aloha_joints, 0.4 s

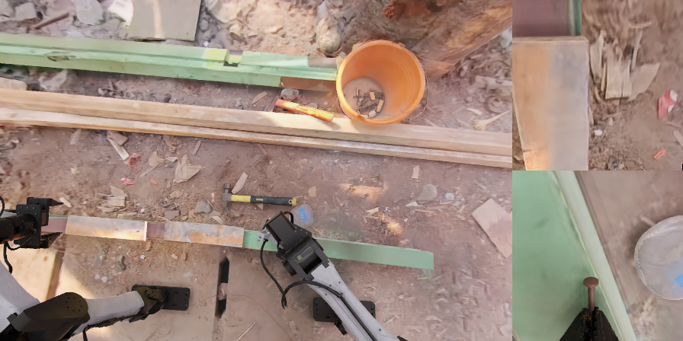R joints 42 93 74 -68 3 -25, 224 -117 119, 6 -1 -100, 92 -40 6, 4. L joints 49 105 107 -86 8 -41, 250 568 202, 18 -1 -98, 98 0 18, 86. Camera 285 -26 914, 19 4 -98, 6 -100 -3
[0.858, 1.835, 1.869, -1.494, 0.142, -0.723, 0.92, 0.739, 1.632, 1.294, -1.193, 0.050, -0.438, 0.04]

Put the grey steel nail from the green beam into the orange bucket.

[0.858, 1.835, 1.869, -1.494, 0.143, -0.723, 0.92, 0.672, 1.619, 1.473, -1.333, 0.054, -0.465, 0.00]
